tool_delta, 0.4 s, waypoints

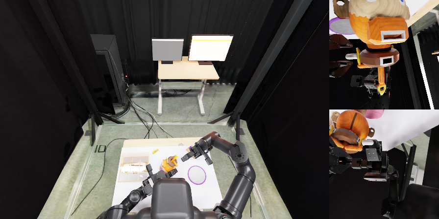R 155 977 430, -85 21 -48, -7 -95 -29, 0. L 94 1048 371, 83 13 55, 23 -97 -11, 26. Camera 1211, 2 73 68, 100 -2 0

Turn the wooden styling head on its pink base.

R500501492500500500500 L496500486500500500501
